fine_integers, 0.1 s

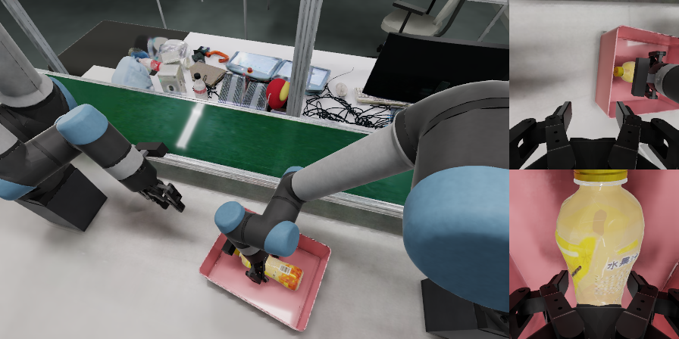R -21 -94 37, -9 -42 -91, 98 -20 0, 69. L 12 192 250, -4 -40 -91, -10 -91 40, 52. Camera -215 -97 844, 55 15 -82, 26 -97 0
-2067,-9439,3654,21853,17881,-4890,6946,1192,19188,24963,27223,-1540,-307,5217

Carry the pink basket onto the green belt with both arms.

-2069,-9444,4558,21852,17893,-4876,6955,1192,19188,24963,27210,-1522,-316,4205
